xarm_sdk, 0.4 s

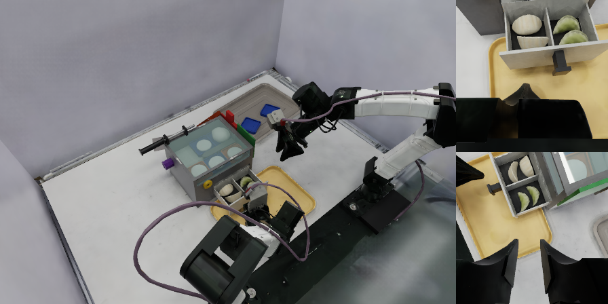R 241 -97 171, 28 67 -69, 93 -38 1, 34. L 181 90 59, 89 -12 -43, -15 -99 -2, 0. Camera -154 415 903, 52 -39 -76, -61 -80 0
right.set_servo_cartesian([240.6, -97.1, 171.1, 179.5, -46.6, 68.4])
right.set_gripper_position(323)
left.set_servo_cartesian([180.5, 90.4, 58.7, -177.6, -64.3, -10.6])
left.set_gripper_position(0)

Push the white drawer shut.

right.set_servo_cartesian([232.3, -136.8, 172.6, 182.3, -46.5, 65.4])
right.set_gripper_position(331)
left.set_servo_cartesian([199.2, 80.1, 62.5, -179.5, -65.5, -9.1])
